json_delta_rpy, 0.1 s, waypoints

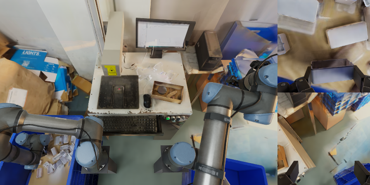R 269 -519 416, 39 -28 -88, -60 -80 -1, 87. L 110 757 -302, -8 -3 -100, -91 -40 8, 67. Camera -129 -2 1048, 51 -2 -86, -1 -100 2

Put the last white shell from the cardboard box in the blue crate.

{"right": {"position": {"x": -0.8, "y": -0.8, "z": 0.0}, "rotation": {"roll": 0.0, "pitch": 0.0, "yaw": -0.1}}, "left": {"position": {"x": 0.0, "y": 0.1, "z": -2.2}, "rotation": {"roll": 0.0, "pitch": 0.0, "yaw": 0.1}, "grip": 0.57}}
